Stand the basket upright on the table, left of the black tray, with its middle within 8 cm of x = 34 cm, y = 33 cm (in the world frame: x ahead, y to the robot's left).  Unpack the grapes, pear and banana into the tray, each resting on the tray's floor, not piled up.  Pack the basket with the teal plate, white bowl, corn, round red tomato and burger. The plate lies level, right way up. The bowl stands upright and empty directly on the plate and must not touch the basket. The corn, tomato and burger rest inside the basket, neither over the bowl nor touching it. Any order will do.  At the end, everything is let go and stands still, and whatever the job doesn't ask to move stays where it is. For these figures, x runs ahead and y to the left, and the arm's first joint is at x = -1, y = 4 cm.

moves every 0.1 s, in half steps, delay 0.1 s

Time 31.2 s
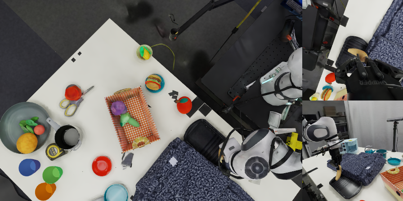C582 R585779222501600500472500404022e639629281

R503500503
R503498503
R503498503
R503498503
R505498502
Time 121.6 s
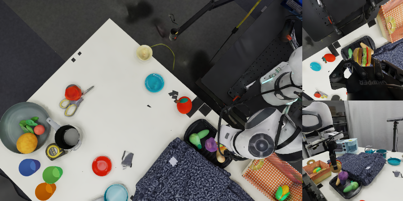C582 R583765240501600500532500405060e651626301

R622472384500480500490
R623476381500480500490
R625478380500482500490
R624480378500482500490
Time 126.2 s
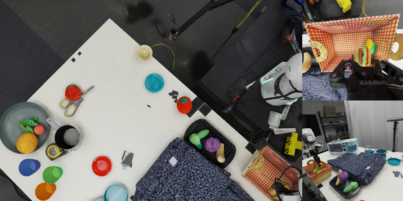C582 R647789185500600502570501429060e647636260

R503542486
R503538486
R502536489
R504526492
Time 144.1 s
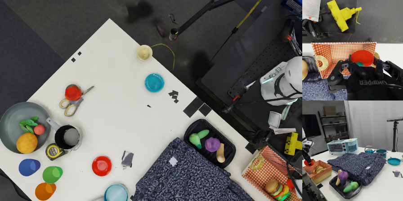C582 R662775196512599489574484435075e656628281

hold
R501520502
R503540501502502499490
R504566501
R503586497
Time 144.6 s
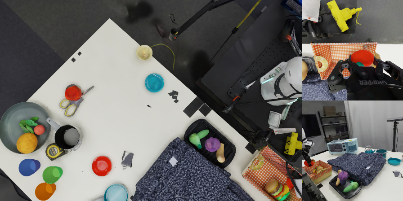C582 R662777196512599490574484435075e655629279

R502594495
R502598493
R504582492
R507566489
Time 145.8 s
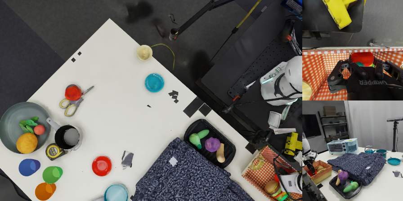C582 R662801196512599491574485435075e651640253

R502502495497500499514
R503498497496500499513
R503496497496500501513
R503496497498502501508
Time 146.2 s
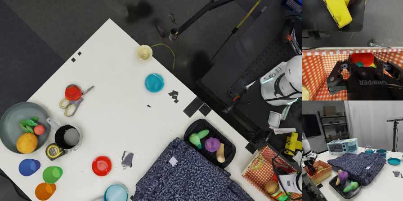C582 R661803196512599491574485435084e650641251

R504498499
R504498499
R504498499
R504498499
R504498499
R504498499
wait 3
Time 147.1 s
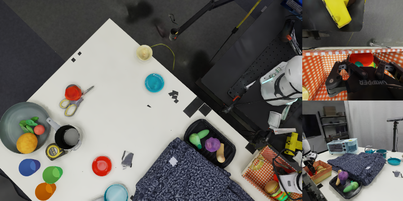C582 R662803196512599491574485435088e650641251

hold
hold
hold
hold
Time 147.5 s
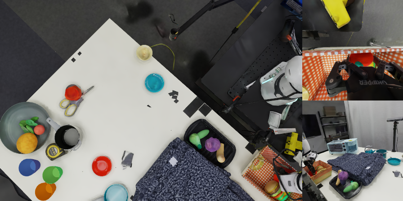C582 R662803196512599490574485434088e650641251

R497478503
R494458506
R491428510
R489402517
R489384523504500501500
R489374527509500501500
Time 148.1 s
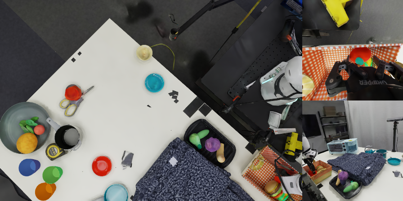C582 R661798194511599489573484433088e652638255

R471382544514502503500
R452394560517504505500
R414414584522506507460
R384430604525508510460
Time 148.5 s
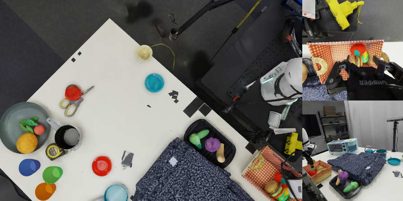C582 R658781196511599493572488431086e653630274

R360448619527512511460
R348460625530512513464
R345470629531512514473
R345476629531512514483
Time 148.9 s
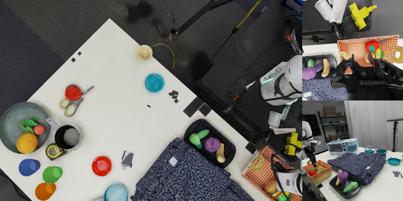C582 R642775207507600503568498427057e652627287

R346482628531514514492
R346486628531514514500
R346488626531512514500
R345488624531512516500
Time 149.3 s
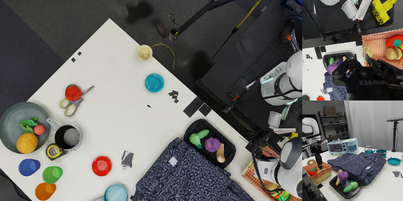C582 R617773225501598518562513423039e650626292

R344490622531512516500
R343492619531512516500
R340498617531512516500
R338504616533514516500
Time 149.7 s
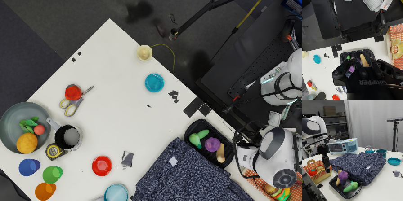C582 R598773240495596528556525421039e648626293

R338510616534514517500
R336512617534512517500
R337516619536512517500
R337520619536512517500
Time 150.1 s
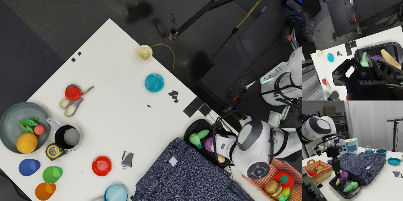C582 R577773255490592539548539421039e641628288

R335522619536512517500
R335526619534512517500
R333528620535512519500
R333530620535512519500
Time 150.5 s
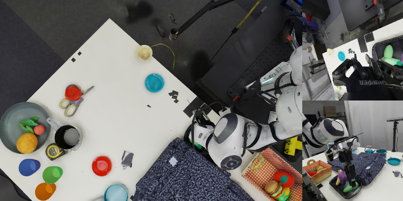C582 R553777272485584552538554425039e628633280

R334536618535510519500
R335542615535508519500
R349552606532508518500
R363558597528506518500
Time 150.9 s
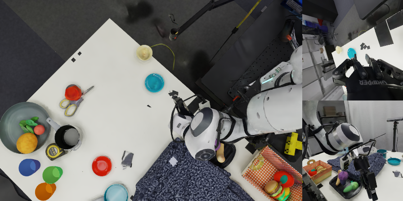C582 R532781287481575563528566430039e615641273

R392564573524504515500
R418566555519502512500
R445548537513500508500
R463528526510498505500
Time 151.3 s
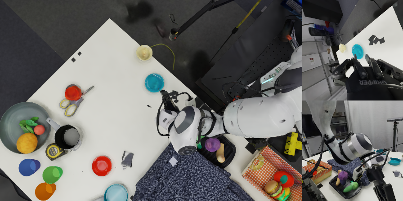C582 R519790296479567571520574436039e604652266

R471510521508496504500
R476498522505496502500
R480494520505496502500
R484494521
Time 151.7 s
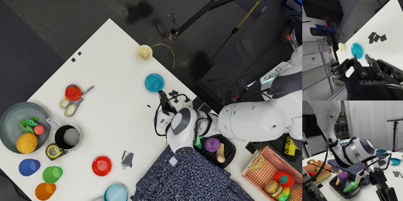C582 R517793296478566572519575437039e601656264

R487496522
R487496522
R487496522
R487496522
R487496522
R487496522
R490498520
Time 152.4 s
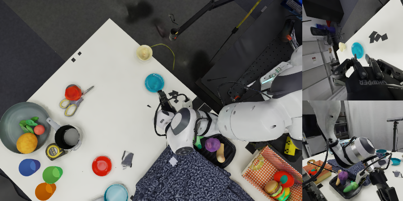C582 R516792296477565573519576438039e601656264

R492502513
R496502508
R497502503
hold
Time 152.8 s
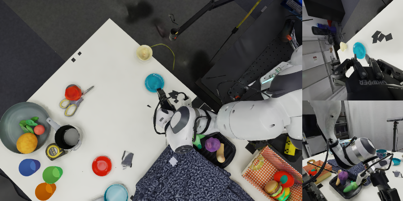C582 R515792298477564573520577439039e601656264

hold
hold
hold
hold
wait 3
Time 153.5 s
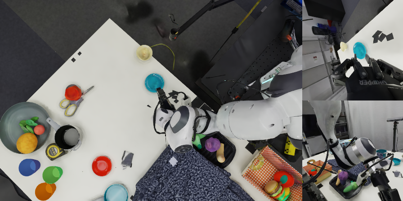C582 R515792299477564573520577439039e600657264

hold
R494518500
R486532503
R484552508
R483564511
R485556516
R486544520
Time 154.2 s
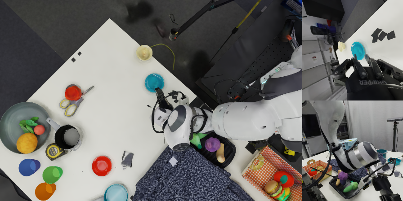C582 R513797300477564573520577439039e598660263

R487526522
R487512522
R485502524
R489502527
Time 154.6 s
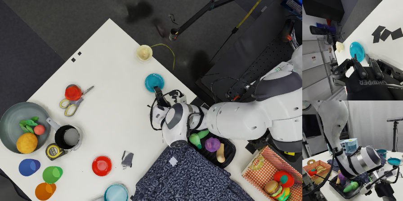C582 R512802303477564573520577439039e594665263

R497502522
R507502514
R509502507499500498460
R510502503499500498460
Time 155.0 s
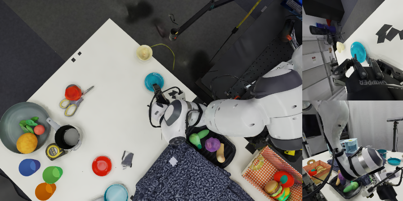C582 R511802306477564573519577439038e594665264

R510500503499500498463
R510500503500500500473
R510498503500500500482
R510498503500500500491
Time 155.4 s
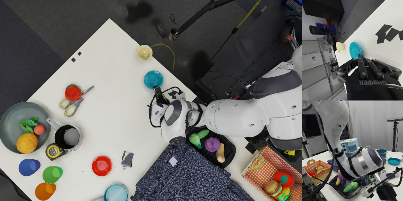C582 R511803306477564573520577439008e593665264

R510498503500500500494
R510498503500500500494
R510498503500500500494
R510498503
R510498503
R510498503
R509498501
R508498499
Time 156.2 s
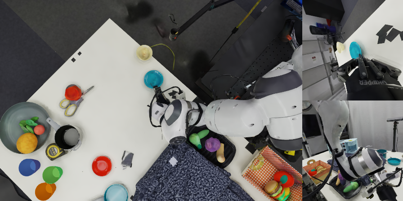C582 R511803306477564573520577439005e593665264

R508500497
R506500498
R506500498
R503500497
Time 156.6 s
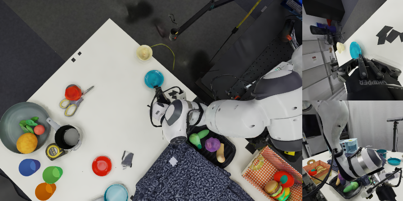C582 R511803307476563574520577440005e594665263

R503500497
R503500497
R503500497
R503500497
R503500497
R503500497
R503500497
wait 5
R500478500
R500456500
R501428497497500497495
R502402499496498495495
R524394485497496492495
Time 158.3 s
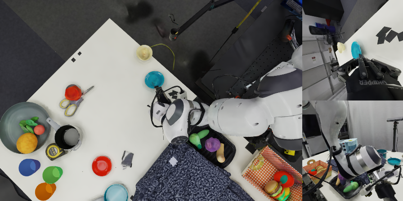C582 R512799305476565572519576438005e596661265

R548394474497494491495
R587400452495492487495
R617406430495490485495
R638412412494490483495
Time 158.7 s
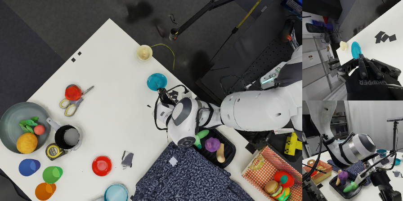C582 R517787299475569567523572435004e605650269

R650416403494488483495
R654420404494488483495
R653424406493488486495
R652428409493486486495
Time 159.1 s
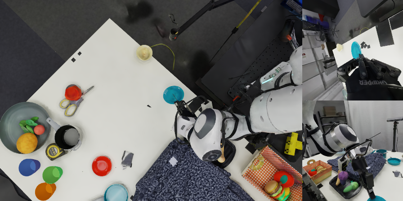C582 R537779282475575561532566432004e620638274

R648430410493486486495
R646430409493486488495
R644432410493486488495
R641434408493486488495
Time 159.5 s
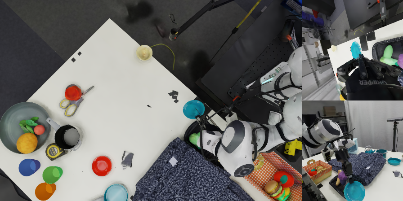C582 R557774267475580555539560430004e632631281

R641438406491484488495
R638440405492484490495
R638442405492484490495
R638446405492484490495
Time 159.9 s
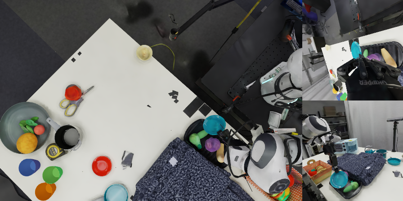C582 R579768250475585547547553430004e644627288

R637450403492484490495
R637452402493484492495
R636456400493484492495
R636458395494486494495
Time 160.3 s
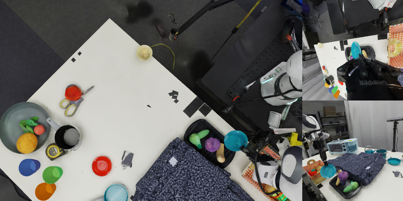C582 R603763232474589537557545431004e651626293

R634460390494486494495
R635462385494488494495
R636468383495488493495
R626480389496490495495
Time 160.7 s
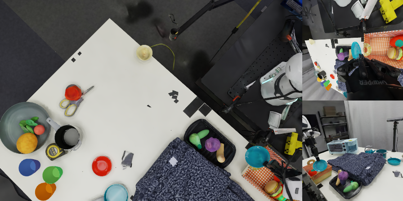C582 R624759216474593527565538434004e655626293

R617494396499490496495
R589514417501492496495
R567528433502496495495
R538526452504498494495
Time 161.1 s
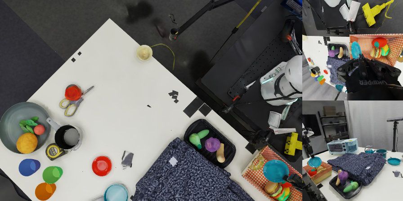C582 R640757205473594521569534437004e656627289

R519518465505502496495
R509508473
R506500476
R505496479
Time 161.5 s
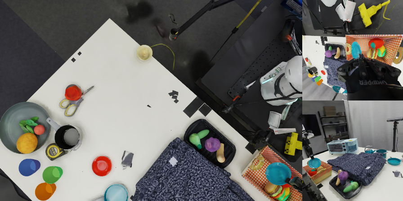C582 R644761201474594522571534438004e655628283

R506496481
R505496485
R504498492
hold
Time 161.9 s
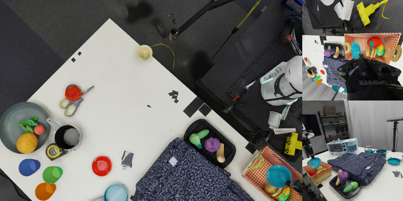C582 R644761199474594521571533437004e655628282

hold
R503498503
R501498504
hold
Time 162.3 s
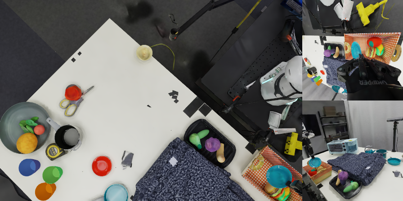C582 R644761198474594522570534437004e655628281

hold
R501498504
hold
hold
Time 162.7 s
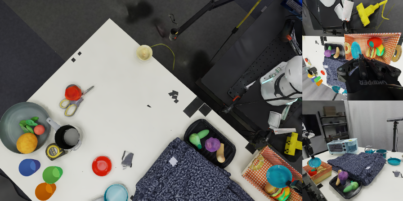C582 R644761199475594523570534437004e655628281

hold
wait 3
R497520497
R495540498
R492566496
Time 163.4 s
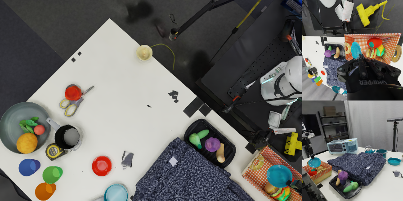C582 R645761199475594524570535438004e655628280

R491586493
R483598495
R475602501
R467600510494498502495
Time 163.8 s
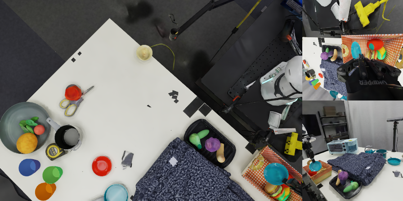C582 R645771200475593526570535438004e653630272

R463596516494498500495
R466580517494498500495
R469568515494498500495
R476552511492498501495
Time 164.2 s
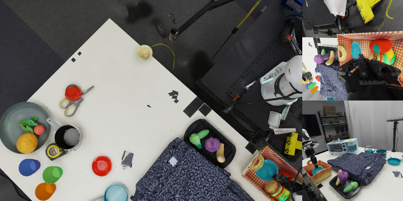C582 R641784202475593526569536438004e650634264

R481542507492496501495
R486526507492496501495
R491514510492496501495
R489510510494496500514
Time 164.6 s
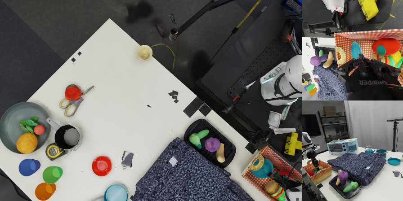C582 R640790203475593526569536438004e649636260

R487510511494496500500
R486514509491496499506
R486518507490498497500
R491524505487498492500
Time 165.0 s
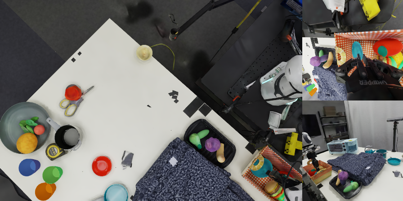C582 R639790204475593526569536438014e649636260

R494528502483498489505
R499532498479496484509
R503532497479496482507
R504530499478494480506
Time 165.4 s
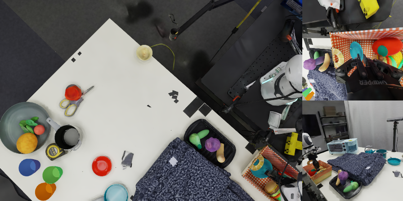C582 R640794203480596521570529434018e647637259

R506526498477494478500
R503520501480494480508
R502512506483494483500
R503496508487496488500
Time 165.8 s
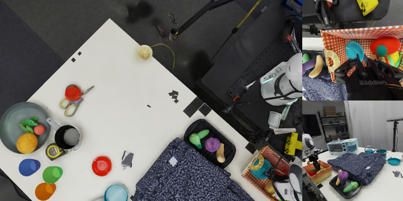C582 R640797201487598513572518433023e645637258

R505482509490496491500
R505468509494496494500
R505456509492494496500
R502432512493494498500
